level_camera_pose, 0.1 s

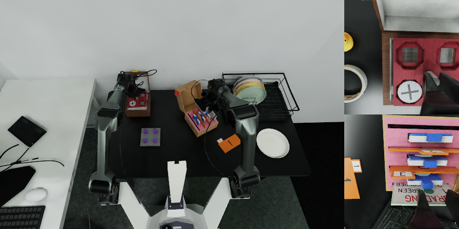R 198 942 596, -1 100 2, -50 -2 87, 29. L -227 957 697, 7 98 19, 100 -8 2, 13. Camera 1078, -1 86 51, 100 1 0
R549736399499600502450498587029 L443739424507598519600492502013

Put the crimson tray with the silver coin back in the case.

R549736399499600502450498587030 L444743424508598516600491501000
